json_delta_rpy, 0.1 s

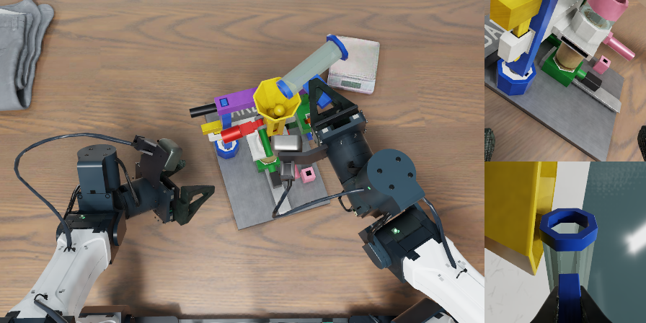R 345 -71 313, 93 37 2, -9 18 98, 12. L 270 124 118, 44 -77 -46, -66 -63 41, 90. Camera 22 38 925, 33 0 -95, 0 -100 0

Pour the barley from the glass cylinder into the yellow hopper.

{"right": {"position": {"x": 3.2, "y": -8.7, "z": -0.9}, "rotation": {"roll": 3.5, "pitch": 1.6, "yaw": -0.7}, "grip": 0.00}, "left": {"grip": 1.00}}
